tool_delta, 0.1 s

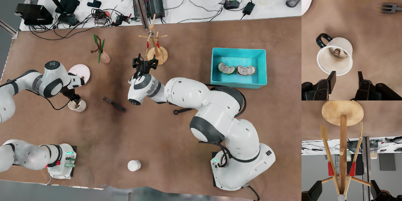R -163 1018 589, 14 32 94, -99 1 14, 89. L -646 1089 333, -16 96 -24, 88 3 -48, 44. Camera 1247, -13 95 28, 99 14 0

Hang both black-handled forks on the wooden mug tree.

R511467447510505509494 L524530507514495525499
